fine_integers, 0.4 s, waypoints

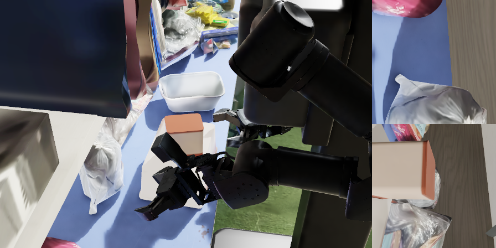R 114 -57 136, 90 43 -2, 43 -90 1, 107. L 255 227 146, 81 -13 -57, -15 -99 0, 107. Camera 44 969 957, 12 -78 -61, -99 -15 0
11443,-5688,13636,-19928,-4595,-19602,10660,25527,22733,14608,27182,-2111,14145,10660

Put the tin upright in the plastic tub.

11318,-2876,13455,-19328,-4364,-20045,10660,25527,22733,14608,27182,-2111,14145,10660
